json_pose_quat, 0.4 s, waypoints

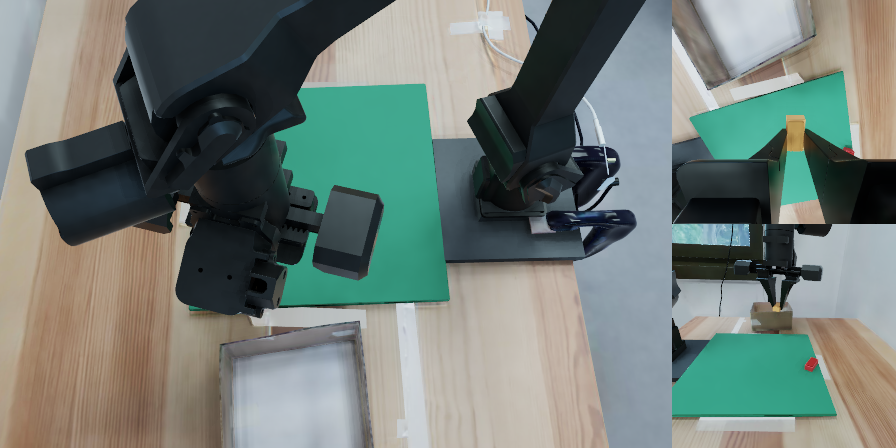R 236 84 91, -3 -2 -100, 96 -28 -2, 12. Camera 178 279 574, 0 -40 -92, -100 2 -1
{"arm": {"position": [0.236, 0.084, 0.091], "rotation": [0.000, -0.798, -0.602, 0.017], "gripper": 0.012}}

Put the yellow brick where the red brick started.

{"arm": {"position": [0.252, -0.027, 0.052], "rotation": [0.004, -0.874, -0.485, 0.016], "gripper": 0.000}}
